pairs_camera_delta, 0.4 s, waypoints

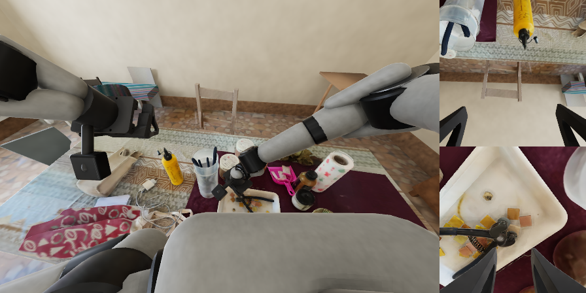R 67 183 590, 0 69 72, -62 -57 54, 33. L -194 -39 323, 5 19 98, -100 -3 6, 89. Base. Camera 649, 0 -69 -72

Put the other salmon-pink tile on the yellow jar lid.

R: position x=-10 y=+31 z=+8 rotation rx=-1.2 ry=+1.3 rz=+1.8 grip=+1 | L: rotation rx=+0.1 ry=+0.0 rz=-0.1 grip=-1 | base forward=+0 left=+0 turn_left=+0.0
